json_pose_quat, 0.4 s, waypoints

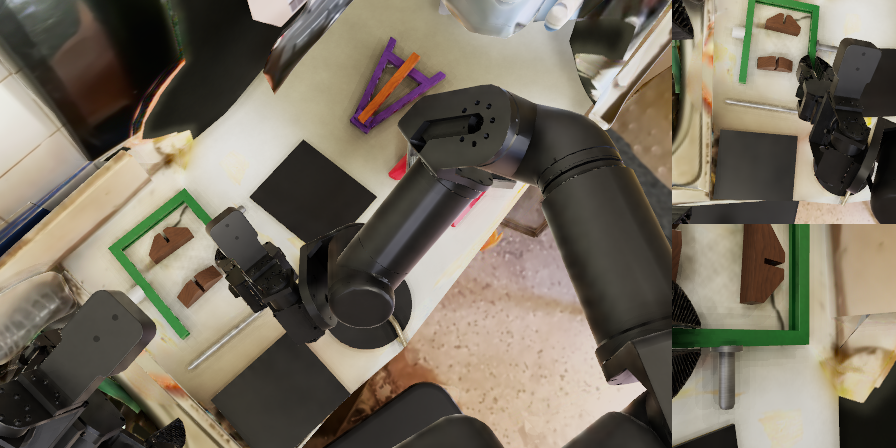R 478 -31 23, 68 7 -73, 11 -99 1, 14. L 309 133 337, 12 -31 -94, -97 -23 -5, 105. Camera 146 6 1040, 25 -18 -95, -57 -82 0
{"right": {"position": [0.478, -0.031, 0.023], "rotation": [0.014, -0.929, -0.054, -0.366], "gripper": 0.014}, "left": {"position": [0.309, 0.133, 0.337], "rotation": [0.086, 0.769, -0.616, 0.146], "gripper": 0.105}}

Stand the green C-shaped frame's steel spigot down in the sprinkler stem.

{"right": {"position": [0.478, -0.033, 0.042], "rotation": [0.014, -0.929, -0.054, -0.365], "gripper": 0.000}, "left": {"rotation": [0.085, 0.769, -0.616, 0.145]}}
